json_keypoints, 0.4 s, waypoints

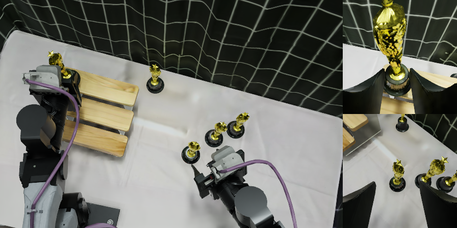R 185 -59 168, 69 64 -35, 68 -73 0, 65. L 308 298 193, 97 15 -19, 16 -99 3, 36. Camera 55 -5 1057, 24 5 -97, 21 -98 0
{"right": {"points": [102.9, -135.7, 209.8, 156.4, -28.0, 168.1, 214.0, -90.1, 167.8]}, "left": {"points": [191.8, 280.2, 216.0, 312.6, 270.1, 193.6, 303.9, 325.6, 192.0]}}

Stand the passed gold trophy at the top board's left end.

{"right": {"points": [105.4, -133.1, 204.7, 158.7, -25.2, 163.1, 216.6, -87.5, 162.8]}, "left": {"points": [194.6, 280.8, 209.6, 312.5, 289.6, 186.7, 309.2, 309.4, 186.1]}}
